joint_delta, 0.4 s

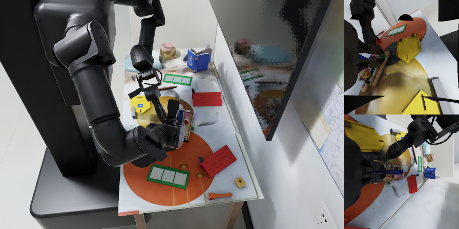R joints -31 -56 84 -106 -34 10 9, 304 -47 81, 21 69 -70, 96 -29 0, 8. L joints -61 45 -130 -116 -77 22 -30, 240 20 62, 34 -56 -75, 27 83 -49, 13. Camera 194 -895 1032, 7 70 -71, 100 -9 0

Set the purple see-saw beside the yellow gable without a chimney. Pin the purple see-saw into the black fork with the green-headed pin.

R502501502504502497499492 L500500500500500500500487
